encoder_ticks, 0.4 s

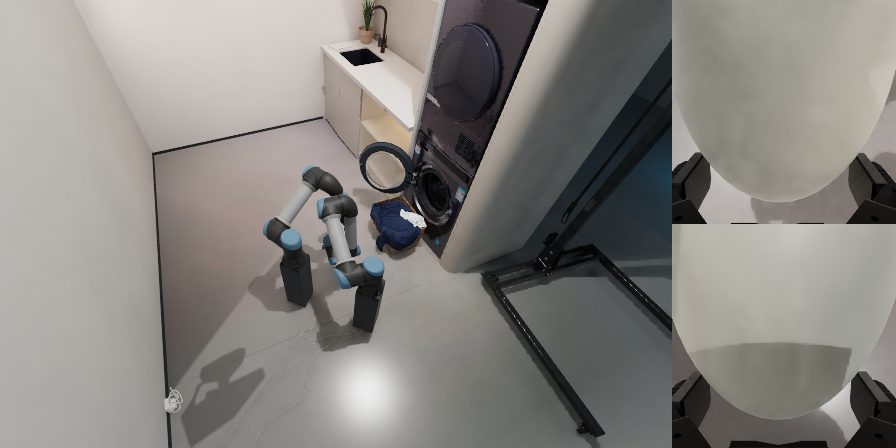R joints -141 -21 122 -212 -101 27, 336 134 195, 40 7 -91, 18 -98 0, 78. L joints 162 -27 91 -133 -101 155, 553 168 197, -40 -7 -91, -17 99 0, 78. Camera -968 -424 2073, 62 25 -74, 38 -93 0
442,1813,3434,-369,896,2352,78,3896,1741,3087,538,903,3808,78

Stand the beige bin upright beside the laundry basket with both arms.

443,1808,3434,-363,893,2357,79,3898,1741,3086,541,903,3810,78
